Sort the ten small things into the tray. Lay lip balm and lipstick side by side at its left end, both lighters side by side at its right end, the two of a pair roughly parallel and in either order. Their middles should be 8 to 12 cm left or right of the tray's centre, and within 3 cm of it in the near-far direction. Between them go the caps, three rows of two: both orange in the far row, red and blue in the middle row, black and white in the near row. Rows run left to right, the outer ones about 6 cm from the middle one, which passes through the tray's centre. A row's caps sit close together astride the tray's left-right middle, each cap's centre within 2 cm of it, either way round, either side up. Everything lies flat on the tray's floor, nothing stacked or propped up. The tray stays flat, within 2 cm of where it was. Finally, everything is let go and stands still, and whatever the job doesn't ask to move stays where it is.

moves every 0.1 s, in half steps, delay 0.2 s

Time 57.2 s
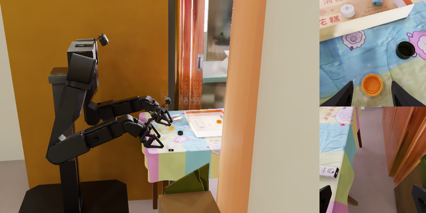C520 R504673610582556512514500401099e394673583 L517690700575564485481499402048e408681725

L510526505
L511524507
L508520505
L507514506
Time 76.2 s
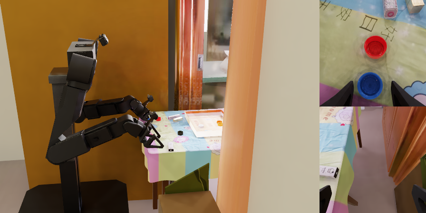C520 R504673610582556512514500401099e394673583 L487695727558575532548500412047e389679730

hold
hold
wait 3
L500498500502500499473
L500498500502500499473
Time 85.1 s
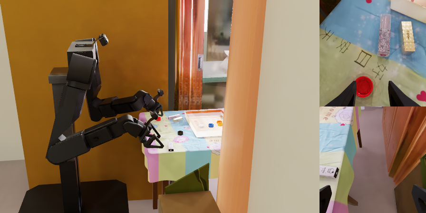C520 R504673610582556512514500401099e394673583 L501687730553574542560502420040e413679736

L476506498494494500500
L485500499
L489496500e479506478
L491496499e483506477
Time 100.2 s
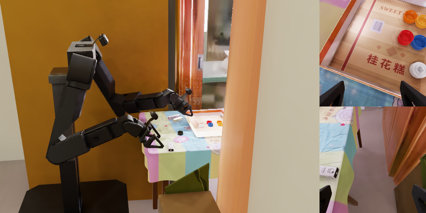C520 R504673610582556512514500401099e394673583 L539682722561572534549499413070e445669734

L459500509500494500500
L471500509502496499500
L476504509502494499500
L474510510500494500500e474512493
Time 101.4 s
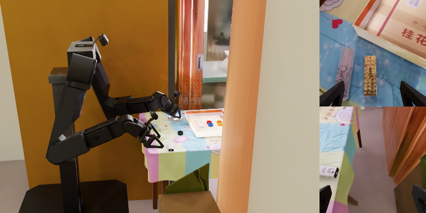C520 R504673610582556512514500401099e394673583 L524689727553574541560501420070e434674733

L500492496
L500492496
L500492496
L500492496
L499492498
L499496498
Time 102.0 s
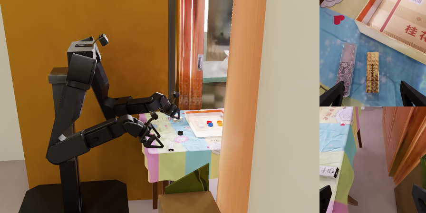C520 R504673610582556512514500401099e394673583 L524689727553574541561501421070e433675732

Le493504494
hold
hold
hold
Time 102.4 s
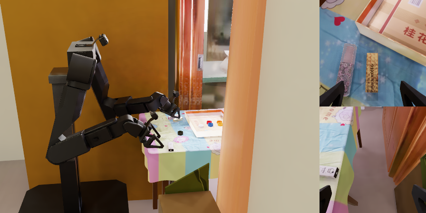C520 R504673610582556512514500401099e394673583 L523688727553574541561500421070e433675732

hold
L503510503500502500467
L507520506500502500467
L504528509499500503479
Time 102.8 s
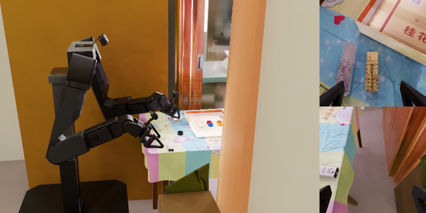C520 R504673610582556512514500401099e394673583 L524688727554573541561500420058e433675732

L502528510
L500530511
L501530508
L501530508
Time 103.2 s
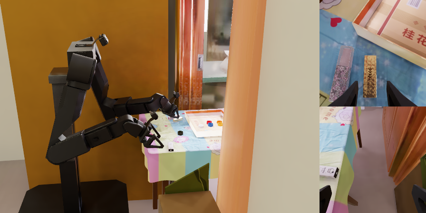C520 R504673610582556512514500401099e394673583 L525690727555573540560499420036e433675732

L501530508
L500524504
L497518503
L496514501
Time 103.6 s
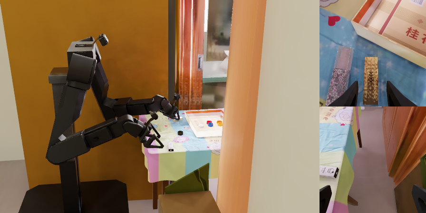C520 R504673610582556512514500401099e394673583 L526693729555573541560499420036e432675732

L498514501
L498514501
L498514501
L497510499
L499506498
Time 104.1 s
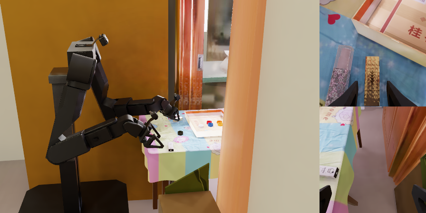C520 R504673610582556512514500401099e394673583 L526694729554574541561500420036e432675731

hold
hold
hold
hold
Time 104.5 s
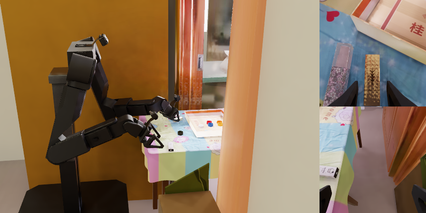C520 R504673610582556512514500401099e394673583 L526695729554574541561500420036e432675731

L500500500500500500473
L500500500500500500473
L500500500500500500485
L500500500500500500493
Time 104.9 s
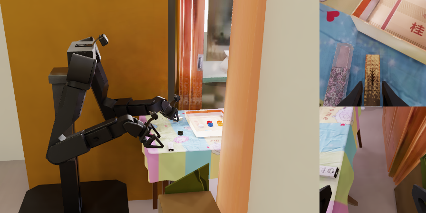C520 R504673610582556512514500401099e394673583 L526695729554574541561500420017e432675731

L500500500500500500493
L500498500500500500492
L494480496
L488460490
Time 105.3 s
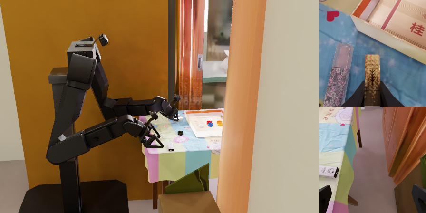C520 R504673610582556512514500401099e394673583 L526695729554574541561500420017e432675731

L506432493501504497490
L528408500502508493490
L559416516503508490490
L577434533504508488490
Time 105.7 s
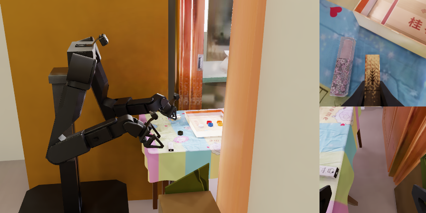C520 R504673610582556512514500401099e394673583 L524689726550578538559501419017e435674732

L559466531504504494490e538480509
L553490540506502500490e534482504
L563500536503502501490
L559496525
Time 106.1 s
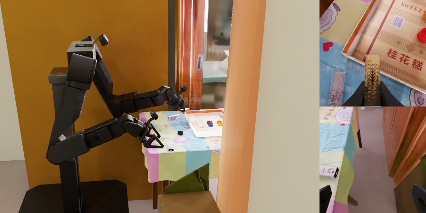C520 R504673610582556512514500401099e394673583 L536681730556574536554500416017e444670734

L561494526501502497490
L567506524499506498490
L555508526
L551508528503502501490
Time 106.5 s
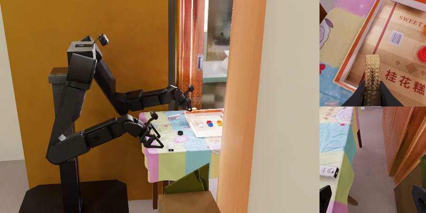C520 R504673610582556512514500401099e394673583 L549683734558574533551499414017e450666735

L549514518500506500490
L544518522
L532510518501500502490
L522510509
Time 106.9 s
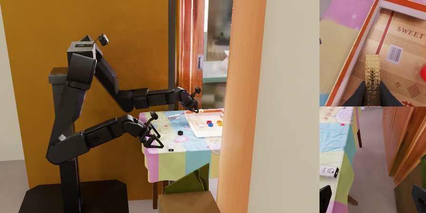C520 R504673610582556512514500401099e394673583 L558687738559574532549500413017e455662736

L517512506
L513510506
L511506507
L513500506
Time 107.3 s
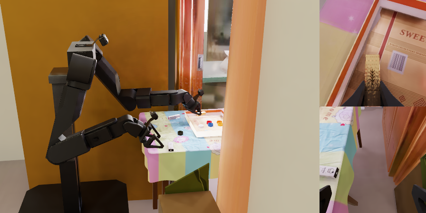C520 R504673610582556512514500401099e394673583 L560691740558575532548500413017e458661735

L512498504
L512500504
L512502504
L512500504
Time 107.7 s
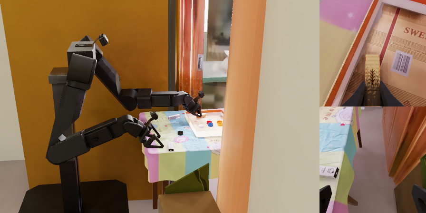C520 R504673610582556512514500401099e394673583 L561694740558575532548500413017e458660735

L510496503
L505496502
L505496502
L503496503
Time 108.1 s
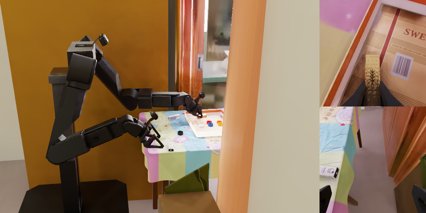C520 R504673610582556512514500401099e394673583 L562694741558575532548500413017e459660734

L503496503
L503496503
L503494503
L503494501
L503494501
L503496501
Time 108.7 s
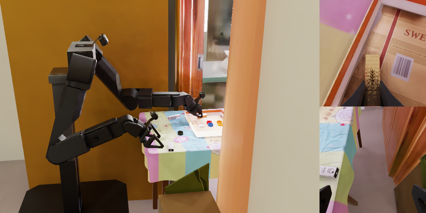C520 R504673610582556512514500401099e394673583 L562694741558574533549500413017e459660734

L503496501
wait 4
L500498500502500499514
L500498500502500499512
L500498500500500500510
hold
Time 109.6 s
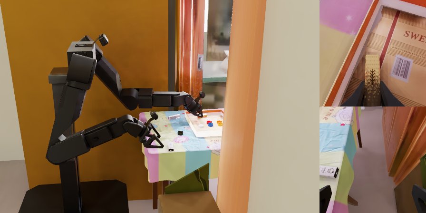C520 R504673610582556512514500401099e394673583 L562694741558574533549500413028e459659734

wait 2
L515482507508502486500
L530464517515502473500
L530460518517500470500
L526458518517498470500
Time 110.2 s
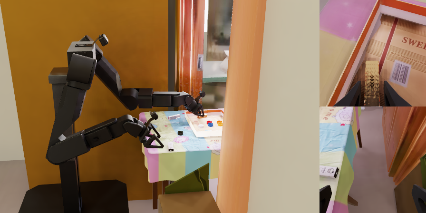C520 R504673610582556512514500401099e394673583 L566690742565566536548500412028e459660734

L488464507507498485500
L449470489498498501500
L445470489
L438484493500500500500
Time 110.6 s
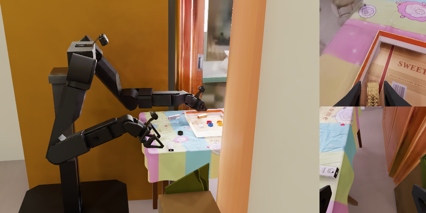C520 R504673610582556512514500401099e394673583 L565682743571558540549499413028e457661735

L428492501
L426498498501500502500
L425506494500500504500
L425502494501498502500
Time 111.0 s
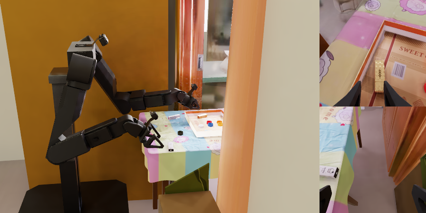C520 R504673610582556512514500401099e394673583 L553681741569560540550499414028e448667736

L428502495500500500500
L425510494499500503500
L426510498500498504500
L434510495
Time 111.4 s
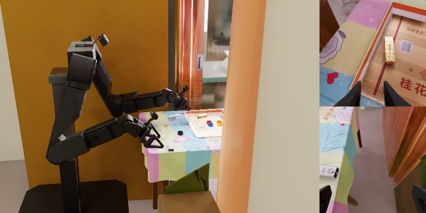C520 R504673610582556512514500401099e394673583 L539682740567562540552499414028e437672737

L454506498
L461510500501500502500
L465510503
L464512501
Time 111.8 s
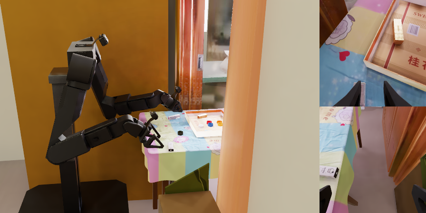C520 R504673610582556512514500401099e394673583 L530684739566564540552499415028e429675738

L467514502501500504500
L473510502
L478506504
L477508502
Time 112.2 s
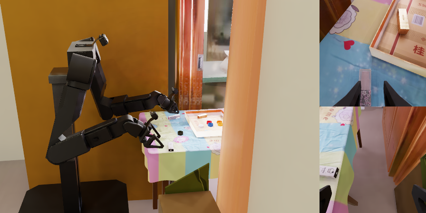C520 R504673610582556512514500401099e394673583 L526686738565565539553499415028e425676738

L475510503
L477508502501500502500
L482504504
L487502505
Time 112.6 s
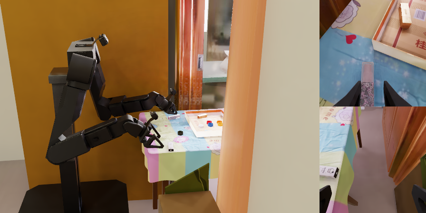C520 R504673610582556512514500401099e394673583 L523688738564566539553499415028e423677738

L489502506
L489504506
L489504506
L489504506
L493502505
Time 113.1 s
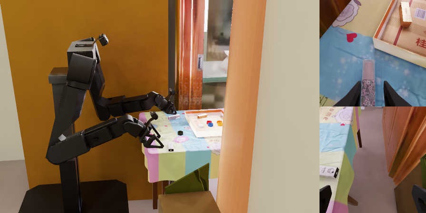C520 R504673610582556512514500401099e394673583 L522688738564566539553499415028e422677738

hold
hold
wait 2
L503512503500500500519
L508520504500500500519
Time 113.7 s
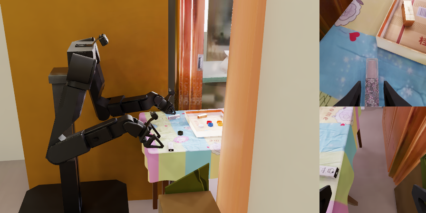C520 R504673610582556512514500401099e394673583 L521688738564566540553500415028e421677738

L506530504499500503511
L504534505
L504532505
L505530502
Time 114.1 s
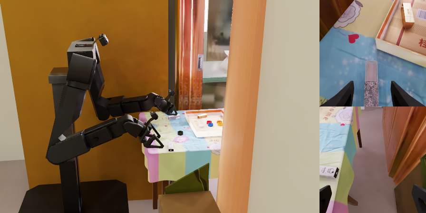C520 R504673610582556512514500401099e394673583 L523689739566564540552499415046e421677738

L504530505
L506528504
L503522503
L503516501
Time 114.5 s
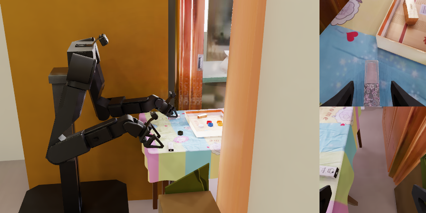C520 R504673610582556512514500401099e394673583 L524693740566564540552500415046e421677738

L502512499
L502510499
L502508499
L502504495
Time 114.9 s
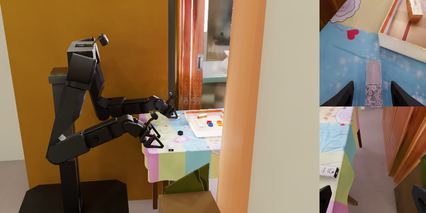C520 R504673610582556512514500401099e394673583 L523694740565565541553501415046e421677738

L502502495
hold
hold
hold
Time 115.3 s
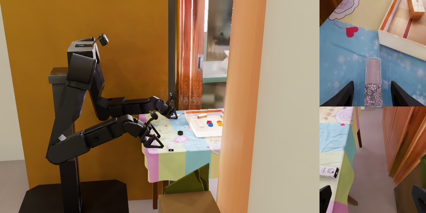C520 R504673610582556512514500401099e394673583 L523695740564565540553500415046e421677738

hold
L500498500500500500464
L500498500500500500464
L501498502500500500477
L501498502500500500492
